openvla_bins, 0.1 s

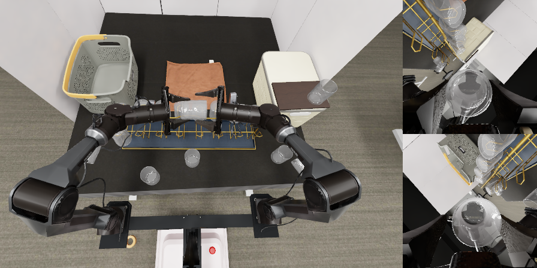R -7 -88 619, -95 -15 26, -3 91 41, 91. L -54 -86 629, 88 -16 44, 3 -92 -40, 66. Camera 850, 4 -40 -92

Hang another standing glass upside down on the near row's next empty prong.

136 128 129 128 128 128 235 120 128 128 127 127 129 144
